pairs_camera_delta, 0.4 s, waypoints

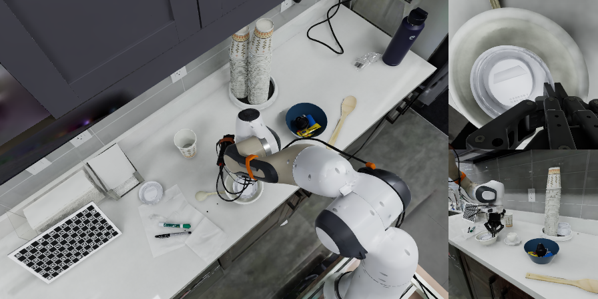R 91 102 1273, 4 63 78, 19 -77 61, 6. Camera 1241, -5 -44 -90

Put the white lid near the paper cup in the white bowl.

position x=-3 y=+3 z=-1 rotation rx=+0.1 ry=-1.9 rz=+1.0 grip=+15
